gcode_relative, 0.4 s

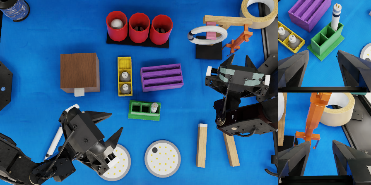R 63 -283 117, 90 -34 -28, -25 -92 31, 28. L -114 57 176, 48 -64 -60, -78 -62 4, 36. Camera -145 21 757, 17 -4 -98, -1 -100 4

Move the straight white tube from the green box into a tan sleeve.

T1 G91 G1 X-46.0 Y-32.1 Z-29.0 A-8.7 B28.7 C-13.6 S31.9
T2 G91 G1 X17.9 Y-46.0 Z-20.1 A-1.3 B-0.6 C1.5 S36.5
